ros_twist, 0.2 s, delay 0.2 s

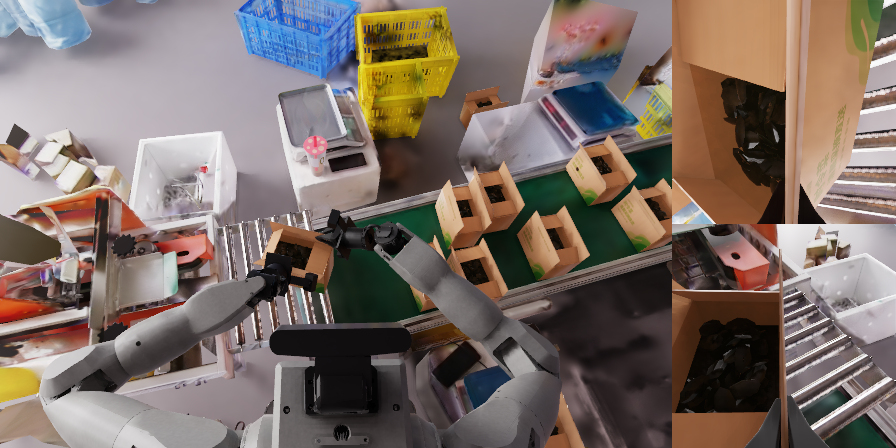R 552 52 342, 24 87 -43, 96 -29 -5, 3. L 465 148 334, 54 -12 -83, -81 19 -56, 3. Camera 23 3 1418, 47 0 -88, -1 -100 -1

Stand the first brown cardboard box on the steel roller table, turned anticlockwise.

right_twist: {linear: {x: 0.044, y: 0.126, z: -0.009}, angular: {x: 0.01, y: 0.03, z: 0.60}}
right_gripper: {position: 0.000}
left_twist: {linear: {x: 0.008, y: 0.072, z: -0.014}, angular: {x: 0.01, y: -0.19, z: 0.61}}
left_gripper: {position: 0.000}
